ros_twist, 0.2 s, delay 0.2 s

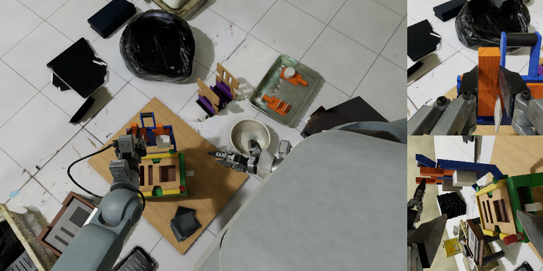R 243 -136 303, 83 38 -40, -37 -17 -91, 78. L 494 -25 349, 64 -61 -47, -69 -72 0, 20. Camera 123 51 1200, 21 -23 -95, -75 -67 0

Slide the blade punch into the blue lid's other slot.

right_twist: {linear: {x: 0.000, y: 0.000, z: 0.000}, angular: {x: 0.00, y: 0.00, z: 0.00}}
right_gripper: {position: 0.078}
left_twist: {linear: {x: -0.005, y: 0.001, z: -0.023}, angular: {x: 0.00, y: 0.00, z: 0.00}}
left_gripper: {position: 0.000}
